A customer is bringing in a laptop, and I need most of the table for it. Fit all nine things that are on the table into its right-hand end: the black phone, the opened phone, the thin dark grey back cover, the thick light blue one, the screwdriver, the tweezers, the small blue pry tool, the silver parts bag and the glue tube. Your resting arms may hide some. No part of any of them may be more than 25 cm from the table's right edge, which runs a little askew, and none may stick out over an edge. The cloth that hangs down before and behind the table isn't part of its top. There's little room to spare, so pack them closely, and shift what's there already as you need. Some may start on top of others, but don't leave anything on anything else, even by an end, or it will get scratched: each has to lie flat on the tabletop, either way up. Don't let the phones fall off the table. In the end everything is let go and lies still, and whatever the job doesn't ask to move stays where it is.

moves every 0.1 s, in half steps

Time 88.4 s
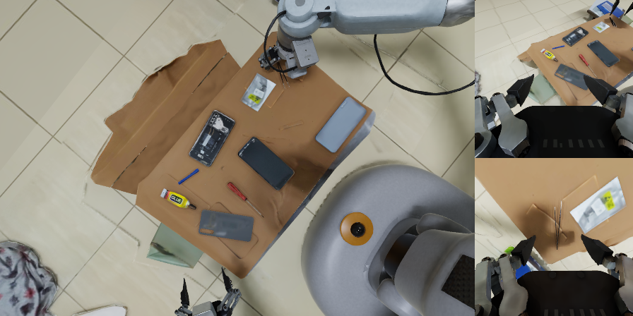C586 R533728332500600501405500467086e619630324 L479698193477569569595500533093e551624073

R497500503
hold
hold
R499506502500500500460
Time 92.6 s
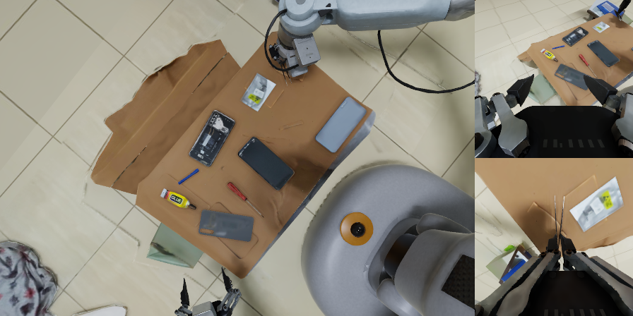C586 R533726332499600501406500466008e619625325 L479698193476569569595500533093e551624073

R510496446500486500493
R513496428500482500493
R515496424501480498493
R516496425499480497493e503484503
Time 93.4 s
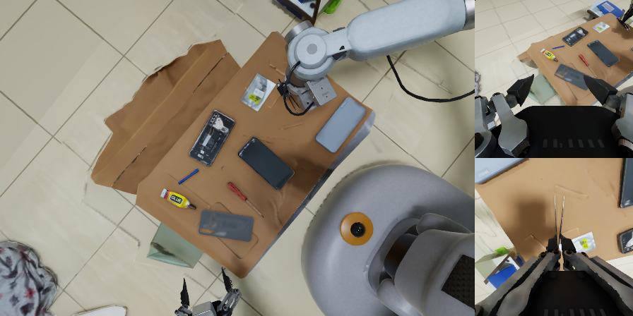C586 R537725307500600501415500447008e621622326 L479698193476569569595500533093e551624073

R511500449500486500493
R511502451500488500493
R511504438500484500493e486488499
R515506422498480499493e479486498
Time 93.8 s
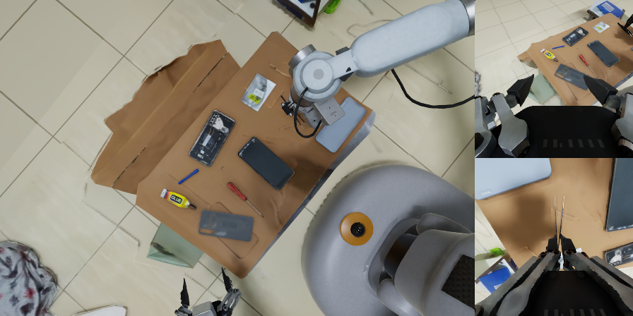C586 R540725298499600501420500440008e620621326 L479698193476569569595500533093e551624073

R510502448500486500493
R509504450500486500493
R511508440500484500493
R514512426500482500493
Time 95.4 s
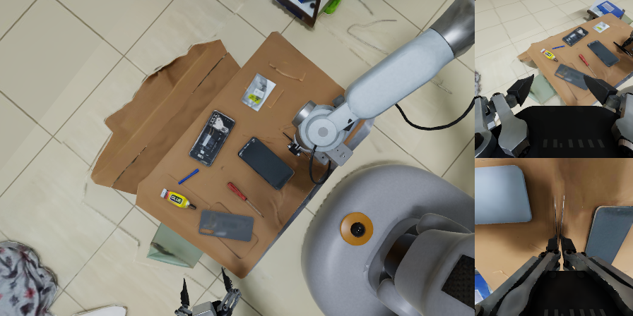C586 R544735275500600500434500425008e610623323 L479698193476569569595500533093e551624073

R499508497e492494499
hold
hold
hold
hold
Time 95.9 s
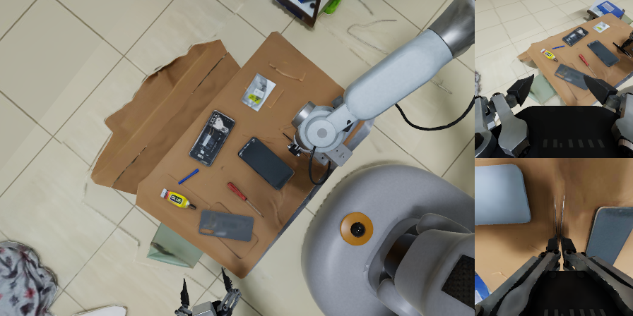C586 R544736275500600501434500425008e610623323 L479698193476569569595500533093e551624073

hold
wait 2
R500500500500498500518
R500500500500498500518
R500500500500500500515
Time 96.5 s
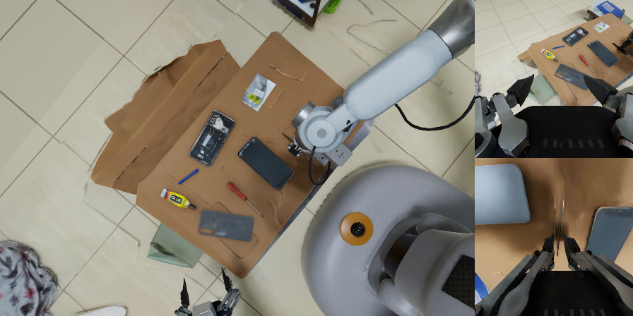C586 R544736274500600500434500425020e609623323 L479698193476569569595500533093e551624073

R500500500500500500506
hold
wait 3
R500476500
R498452499
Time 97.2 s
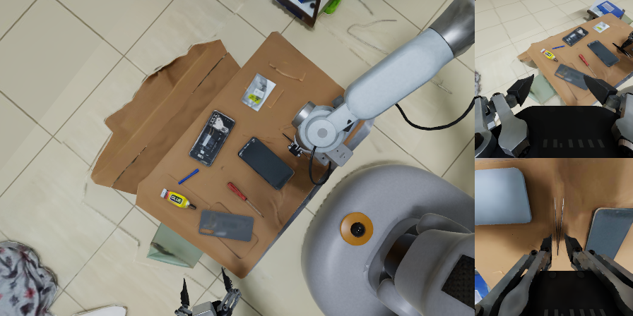C586 R544733274500600500434500425023e608622323 L479698193476569569595500533093e551624073

R469440481503500503500
R442444460506502507500
R432462448505500509500
R438480456506500507500
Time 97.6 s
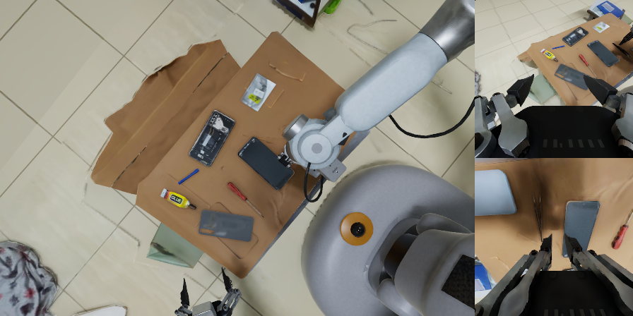C586 R534724267496600504433500425023e600619320 L479698193476569569595500533093e551624073

R447490464505502504500
R444492461504502506500e440486468
R440496461504502506500e437482463
R443498465506502507500
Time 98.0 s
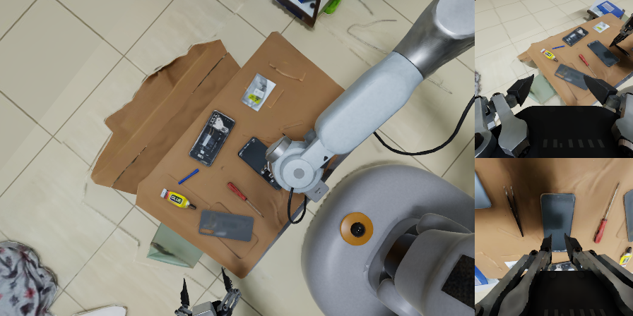C586 R522723258492599507432500426023e588618313 L479698193476569569595500533093e551624073

R445500466507502505500
R444502463507502505500
R444504461504502506500
R449506465504502506500
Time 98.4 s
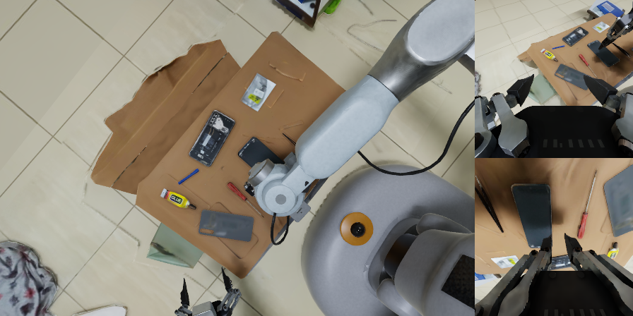C586 R511723251488599511432500427023e578619304 L479698193476569569595500533093e551624073

R454506469505502504500e458500458
R461506474e463498462
R469506481503502503500
R476504491
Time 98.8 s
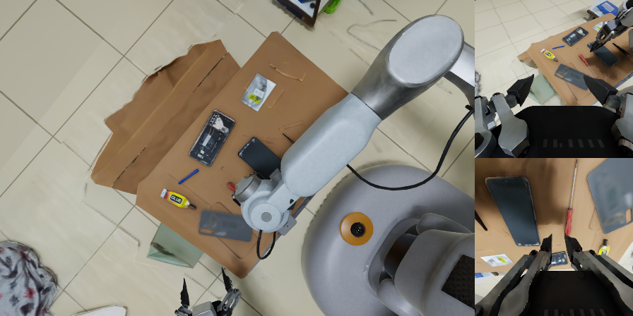C586 R504724246486598513431500428023e572619298 L479698193476569569595500533093e551624073

R483506489
R485506490502502501500
R487504489
R488504491
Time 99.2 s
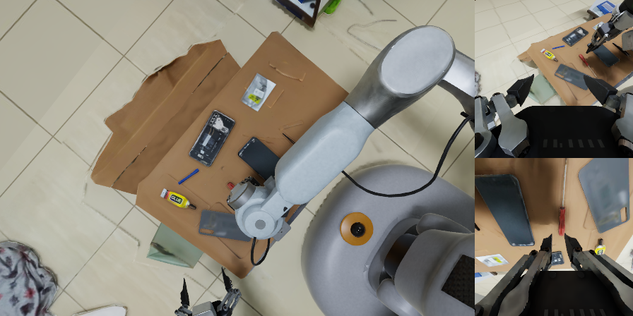C586 R501725243485598514430500428023e569620294 L479698193476569569595500533093e551624073

R489504496502500501500
R490504494
R492504493
R497504497
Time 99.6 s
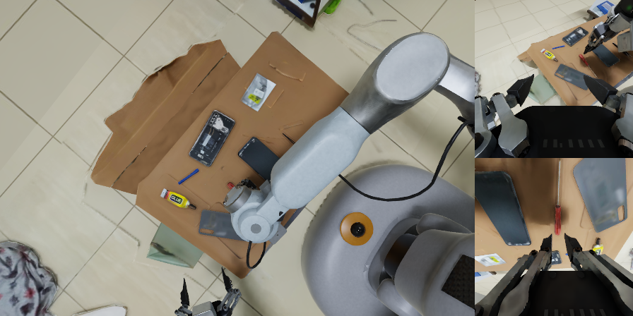C586 R499725242485598514430500428023e568620292 L479698193476569569595500533093e551624073

hold
hold
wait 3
R500516500502500501510
R501530498502500501510
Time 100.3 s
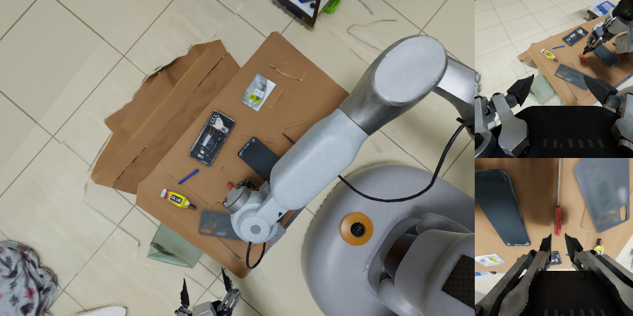C586 R499727242485598515431500428028e568621292 L479698193476569569595500533093e551624073

R503532497500500500507
R500524500
R498518499
R500518500
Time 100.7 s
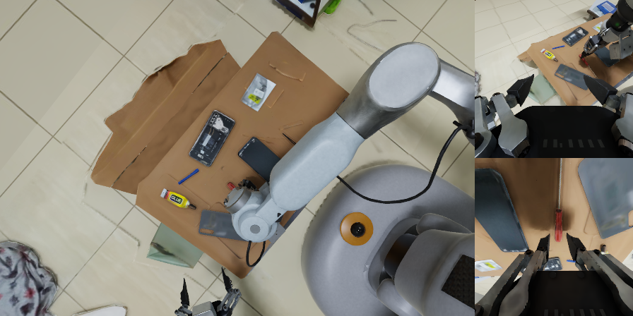C586 R499732242485598515431500428032e568624291 L479698193476569569595500533093e551624073

R500516500e506524500
R500516500e506526500
R501516498
R499510502
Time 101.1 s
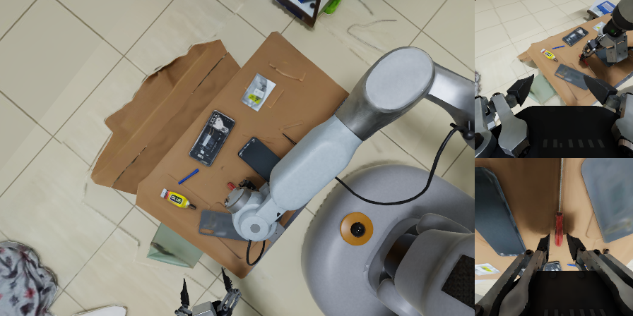C586 R499735242485598515430500428032e568628290 L479698193476569569595500533093e551624073

R497504501
hold
hold
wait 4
R500500500501500503473
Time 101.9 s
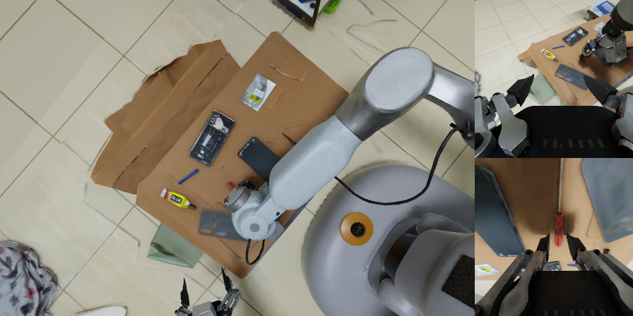C586 R499735242484598515430500428029e568628290 L479698193476569569595500533093e551624073

R500500500501500503473
R503500497500500500480
R502500501500502500491
R502500501500502500491
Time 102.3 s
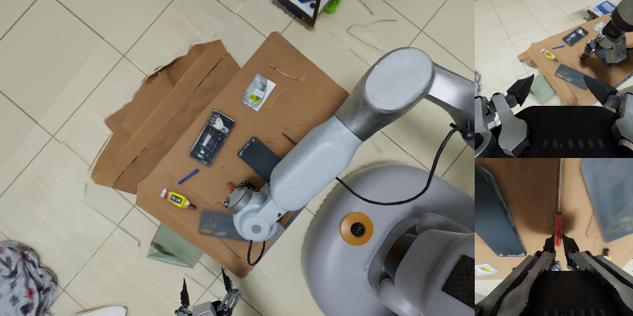C586 R499735242484597516430500428015e568628290 L479698193476569569595500533093e551624073

R502500501500500500491
R502488501
R502476501
R499454502
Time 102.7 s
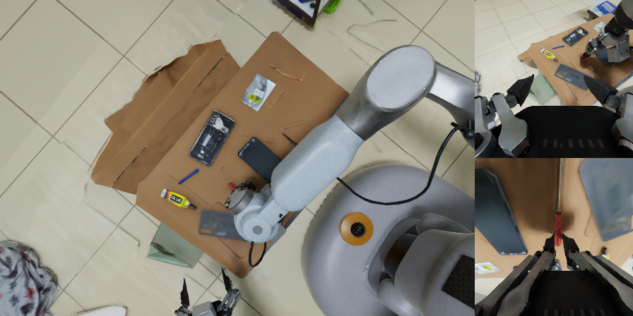C586 R499733241484597516431500428016e568627291 L479698193476569569595500533093e551624073

R499438502
R497456501
R497482501
R503498503
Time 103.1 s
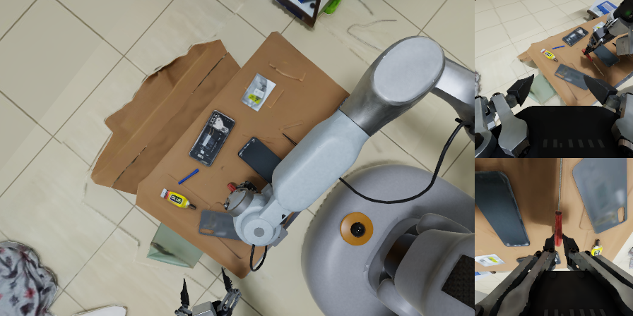C586 R499726241483597515431500428016e568623292 L479698193476569569595500533093e551624073

R503498503
hold
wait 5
R520496521
R540494541499498497490
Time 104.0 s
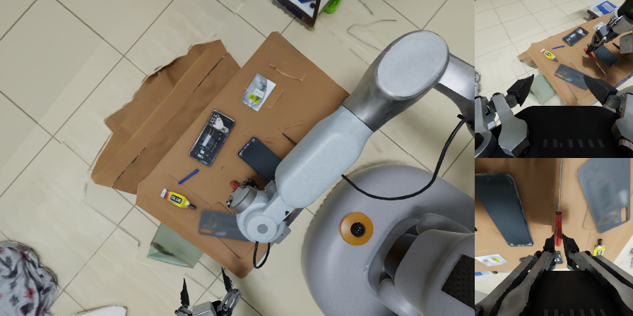C586 R502725244484598515430500428016e571622295 L479698193476569569595500533093e551624073

R551496552
R554498549
R555498547
R537498532
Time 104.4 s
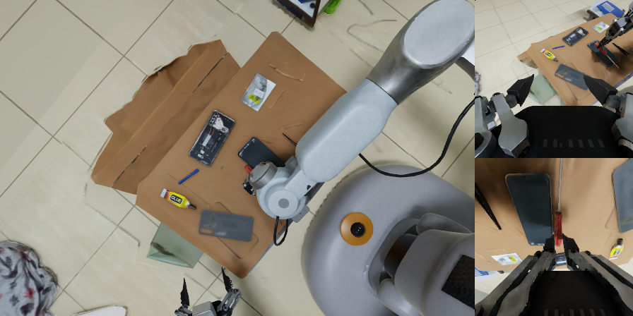C586 R512725255485598515431500428016e580620306 L479698193476569569595500533093e551624073

R537498532499496502490
R545500539
R557502552e549472540
R540500531e529474524
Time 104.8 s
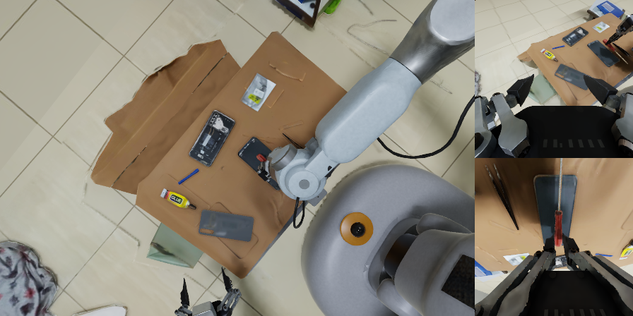C586 R520724263484598515431500427016e589616313 L479698193476569569595500533093e551624073

R538500534501496498490
R546504542
R554506553
R539504532
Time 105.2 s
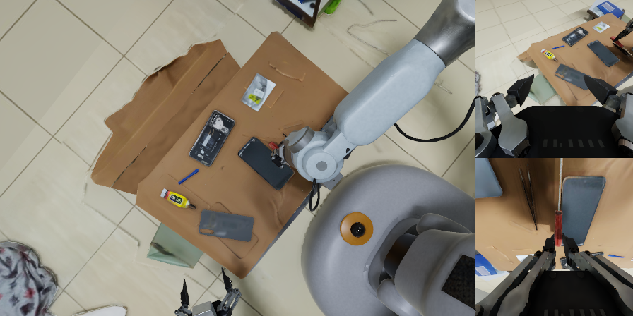C586 R528725271484598515432500426016e596614318 L479698193476569569595500533093e551624073

R538506530500496500490
R545508539
R554512549
R539510532
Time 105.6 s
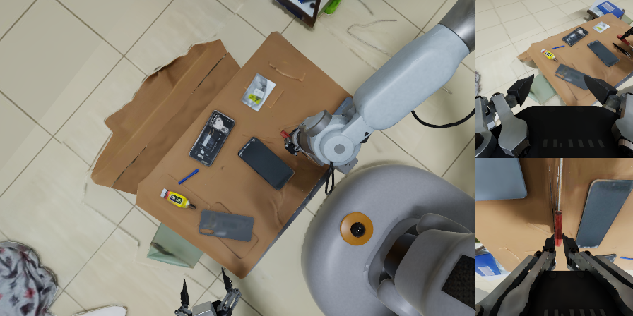C586 R537726279484598515433500426016e607612323 L479698193476569569595500533093e551624073

R529516524
R524522520500496500490
R526524521
R523520513
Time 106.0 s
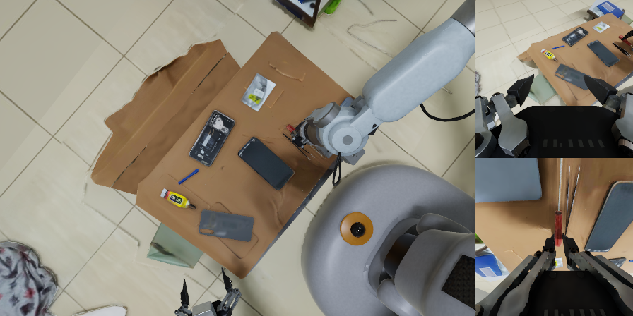C586 R542729284484598515434500425016e613613325 L479698193476569569595500533093e551624073

R517516511e521514506
R509518504e512516503
R505518498
R499516497
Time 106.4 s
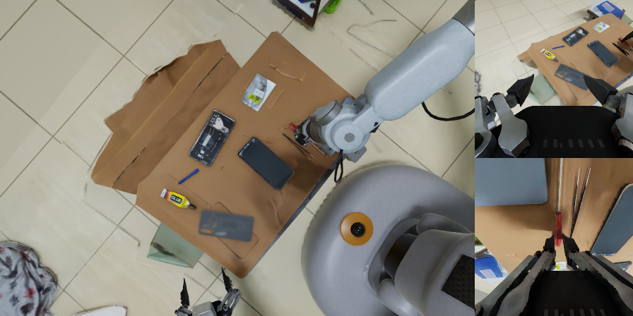C586 R544732285484598514434500425016e615615326 L479698193476569569595500533093e551624073

R499518497
R500518500
R501516498
R501510498
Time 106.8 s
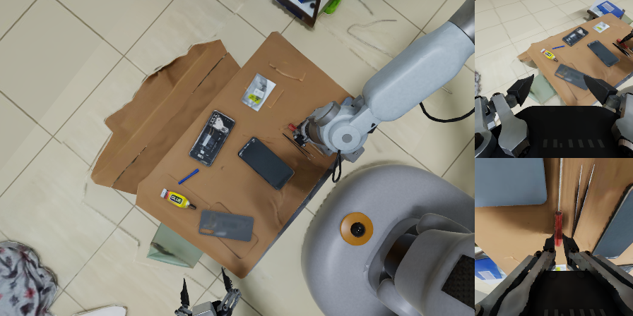C586 R543735285484598514434500425016e614616325 L479698193476569569595500533093e551624073

R501506498
hold
hold
hold
hold
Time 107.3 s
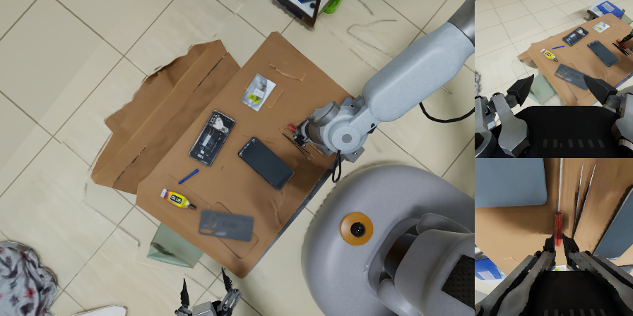C586 R544735285484598514434500425016e614616325 L479698193476569569595500533093e551624073

hold
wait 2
R500500500500500500517
R500500500500500500517
R500500500500500500514
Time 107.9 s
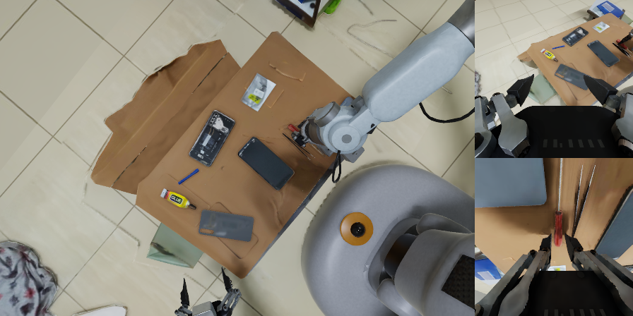C586 R543735285484598514434500425028e614616325 L479698193476569569595500533093e551624073

R500500500500500500506
hold
hold
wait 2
R500476500
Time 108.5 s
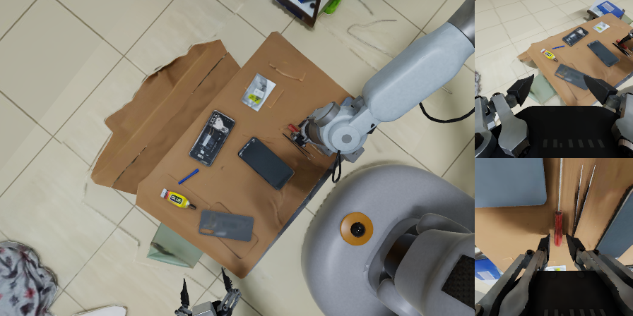C586 R544735285484598514434500424031e613616325 L479698193476569569595500533093e551624073

R500454500
R483448478497500497500
R467456457494502493500
R464468460495500496500
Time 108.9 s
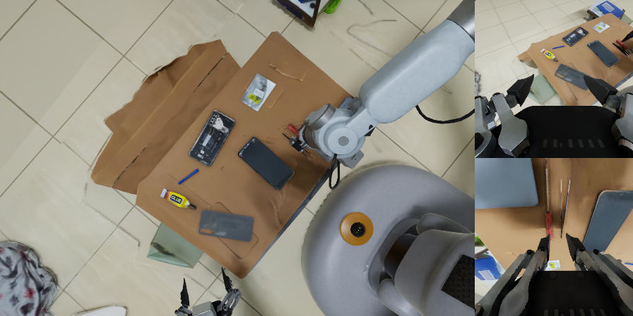C586 R541727279488599511434500425031e610613324 L479698193476569569595500533093e551624073

R461484461493502495500
R461498451492504493500
R456500448494502493500
R462502455495502491500
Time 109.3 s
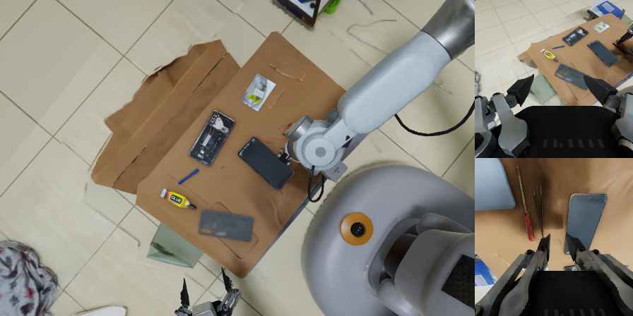C586 R533726269493600506433500426031e599615320 L479698193476569569595500533093e551624073

R468504462494502493500
R470506467495502496500
R479506472496502494500
R484504481
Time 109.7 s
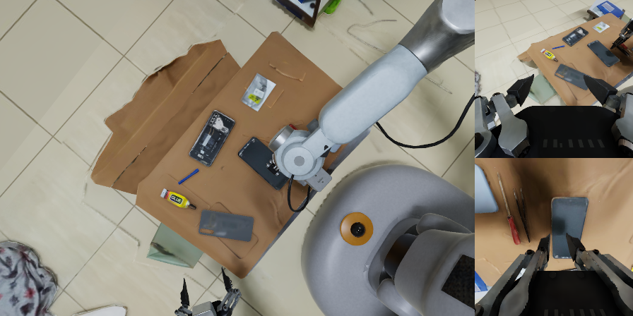C586 R528727262497600503433500426031e592617315 L479698193476569569595500533093e551624073

R486502486499502497500
R490504487497502497500
R490504487
R491504490
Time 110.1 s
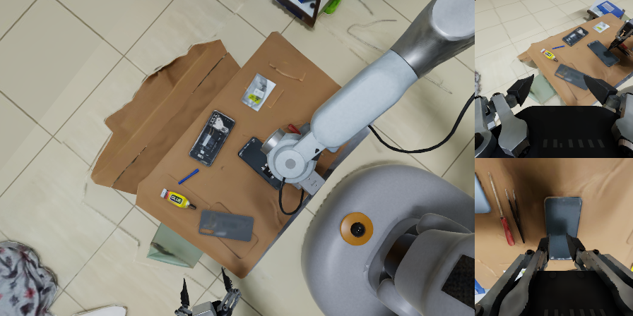C586 R526728260498600502432500426031e589618313 L479698193476569569595500533093e551624073

R492502486499500497500
R492502486497502497500e483492489
R493502491e486490492
R494500500
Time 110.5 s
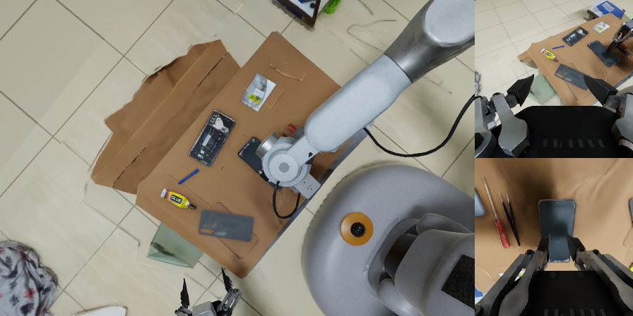C586 R525729258500600501432500427031e587618312 L479698193476569569595500533093e551624073

hold
hold
hold
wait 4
R500506500500500500540
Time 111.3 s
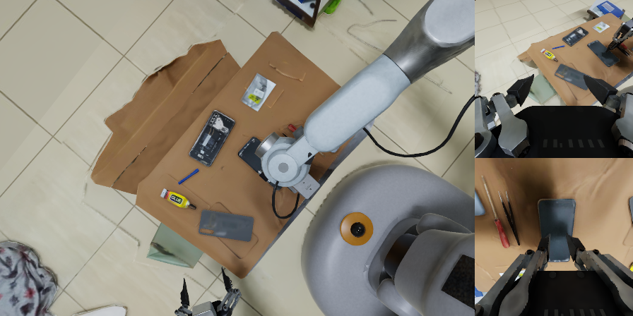C586 R525729258500600501432500427035e586617312 L479698193476569569595500533093e551624073

R500512500500500500540
R502516501500500500540
R504518501500500500533
R502518501500498500521
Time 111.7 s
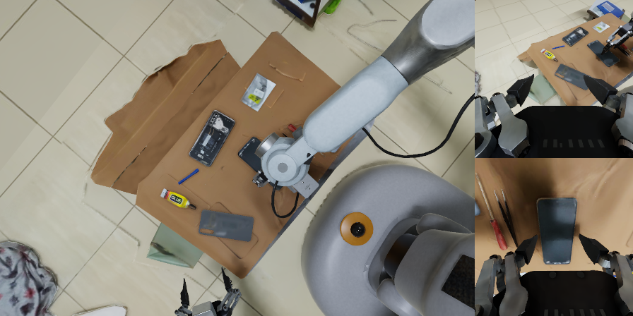C586 R525732258500600501432500427083e586619311 L479698193476569569595500533093e551624073

R502518501500498500512
R503518499
R503518499
R503516499
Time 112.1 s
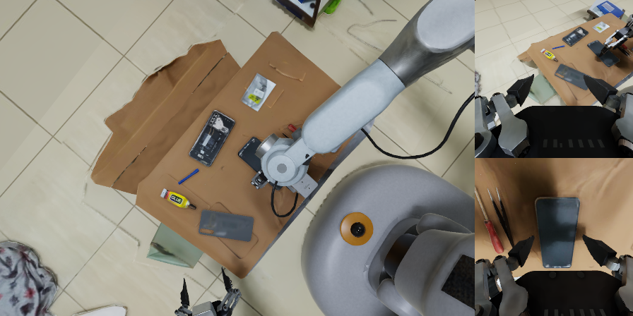C586 R525735258499600500432500427090e586620311 L479698193476569569595500533093e551624073

R502516501
R502514501
R502508501
hold
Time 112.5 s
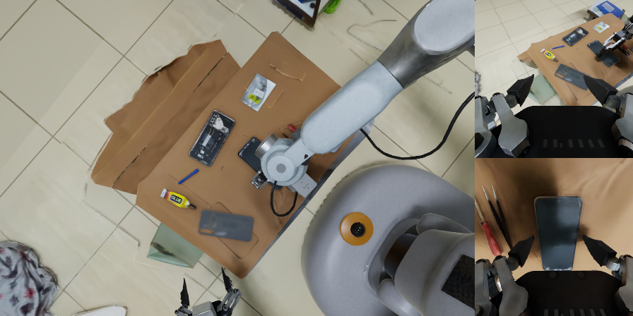C586 R525736258499600501432500427090e586621310 L479698193476569569595500533093e551624073

hold
hold
R501502498500500500473
R501502498500500500473
R500500500500500500479
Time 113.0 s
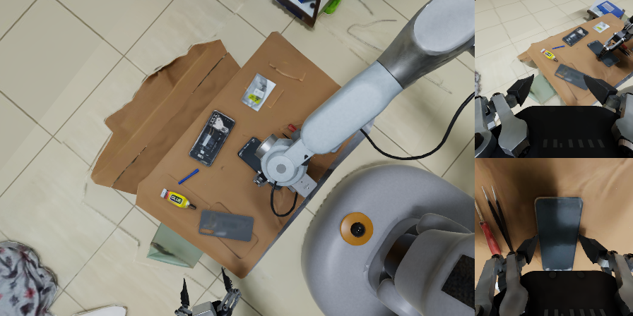C586 R525737258500600501432500427077e586621310 L479698193476569569595500533093e551624073

R500500500500500500487
R500500500500500500487
R500500500500500500487
R500488500
R500478500
R499454502
R497436501
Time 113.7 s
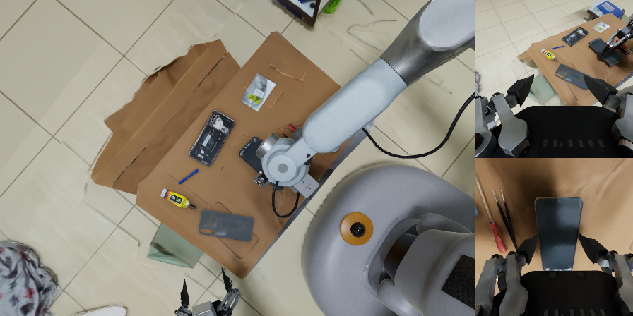C586 R526731258500600501432501426077e586619311 L479698193476569569595500533093e551624073

R496454500
R496482500
hold
hold
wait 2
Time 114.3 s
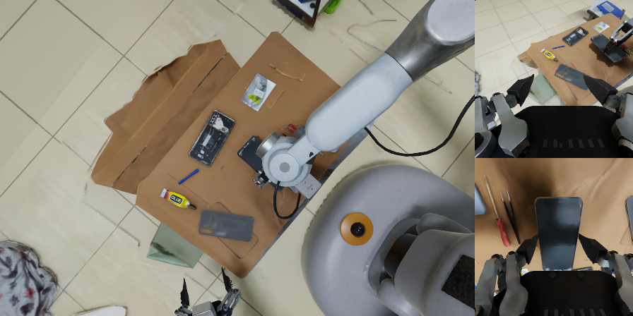C586 R525728258499600500432500426077e587617312 L479698193476569569595500533093e551624073

hold
hold
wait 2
R507496509500510500490
R512496518500520500490
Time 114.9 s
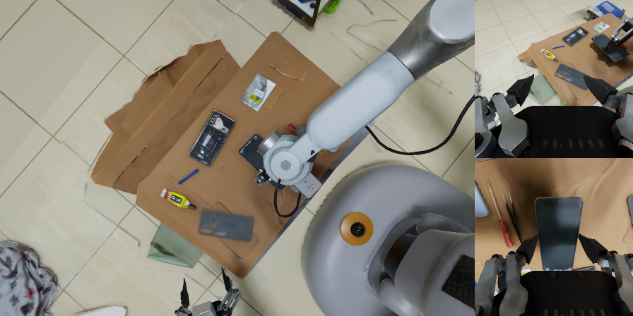C586 R526727259500600501429500430077e588616313 L479698193476569569595500533093e551624073

R521496530500528500490
R526496532500534500490
R529496535500536500490
R530496533500536500490
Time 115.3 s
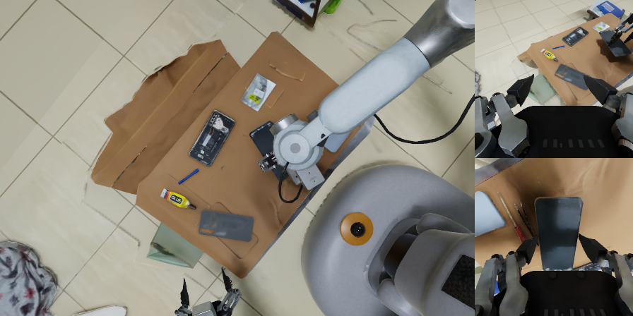C586 R531726266500600501413500450077e596616318 L479698193476569569595500533093e551624073

R530498533500536500490
R530498533498536499490
R530500533498536499490
R527500534500536500490e540494518
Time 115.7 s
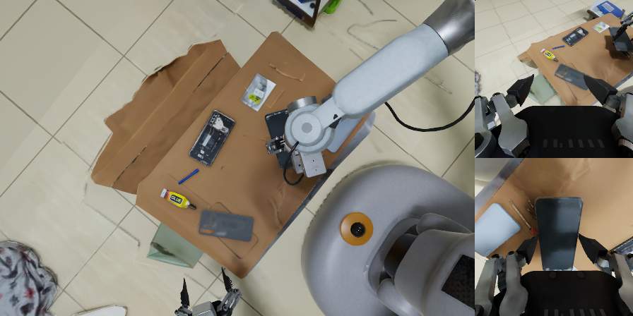C586 R537725274500600501403501475077e604617322 L479698193476569569595500533093e551624073

R528500532499536502490e541494516
R529498537500536500490
R530500538500538500490
R526500534499538502490
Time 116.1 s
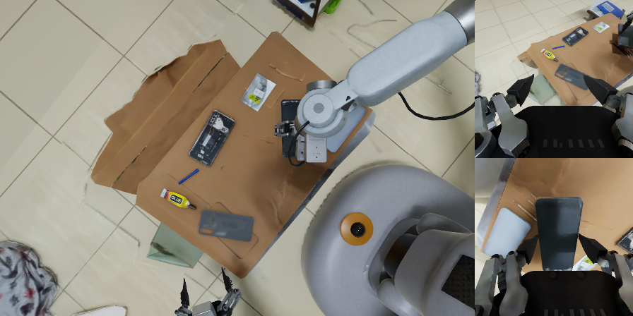C586 R543725281500600501400500503077e613616325 L479698193476569569595500533093e551624073

R527502534500536500490
R527502534500536500490
R527504534499536502490
R529506535500536500490
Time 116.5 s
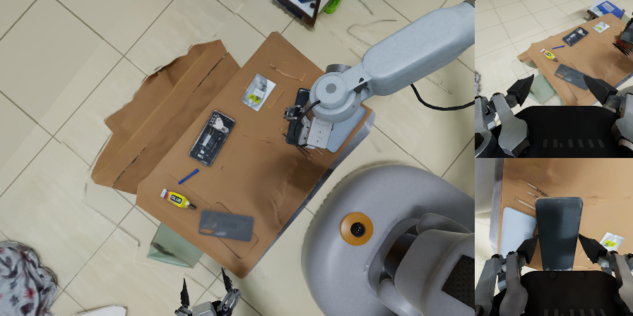C586 R549725289501600501404500529077e621615327 L479698193476569569595500533093e551624073

R527506536500538500490
R525506535500538500490
R531508559507538498490e468374489
R533512564509536499490
